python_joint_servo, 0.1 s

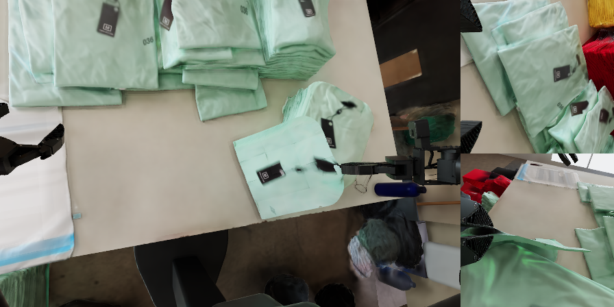R joints -77 -89 63 -96 -88 87 51, 331 -350 258, 4 75 -66, 24 -64 -72, 9. L joints 5 37 30 -116 14 56 -49, 479 445 149, 76 -32 -56, -37 -93 2, 105. Camera 299 201 758, 14 -34 -93, -5 -94 34
right.servo_j([-1.345, -1.549, 1.106, -1.678, -1.529, 1.512, 0.890])
right.gripper.move(0.009)
left.servo_j([0.091, 0.639, 0.532, -2.021, 0.248, 0.982, -0.858])
left.gripper.move(0.105)

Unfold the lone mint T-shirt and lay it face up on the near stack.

right.servo_j([-1.360, -1.539, 1.103, -1.675, -1.220, 1.501, 1.144])
right.gripper.move(0.000)
